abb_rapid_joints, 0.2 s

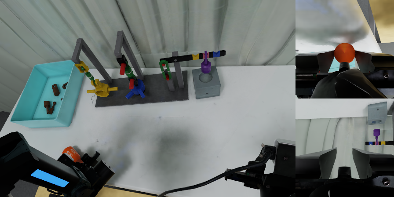R joints -19 43 25 -7 -11 -5, 296 -309 246, 88 -7 -47, 8 100 0, 29. L joints -33 118 24 3 -61 -93, 228 297 24, 43 75 -50, -87 49 -1, 46. Camera 165 -189 705, 45 32 -84, 20 -95 -26
T_ROB_R: MoveAbsJ [-18.8,42.6,24.5,-7.5,-11.1,-5.0], vmax, fine, tool0;
T_ROB_R: g_MoveTo 29.3;
T_ROB_L: MoveAbsJ [-32.6,118.3,23.5,3.1,-60.7,-93.3], vmax, fine, tool0;
T_ROB_L: g_MoveTo 45.7;

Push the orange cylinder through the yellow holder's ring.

T_ROB_R: g_MoveTo 30.4;
T_ROB_L: MoveAbsJ [-32.6,114.9,23.3,0.4,-60.7,-93.0], vmax, fine, tool0;
T_ROB_L: g_MoveTo 0.5;
